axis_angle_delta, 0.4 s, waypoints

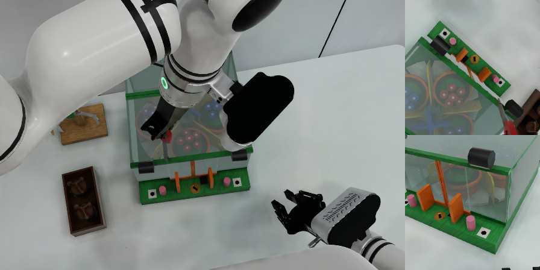R 270 -158 58, 66 34 -67, 45 -89 0, 26. L 369 43 256, 12 23 -97, -61 78 11, 7. Camera 103 35 782, 42 -8 -90, -19 -98 0

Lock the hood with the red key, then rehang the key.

right position: 0.0 0.0 0.0; rotation: -0.23 0.51 -0.83 0.1; gripper: 2.5
left position: -2.9 -2.8 -6.7; rotation: -0.21 -0.78 0.60 5.1; gripper: 0.0
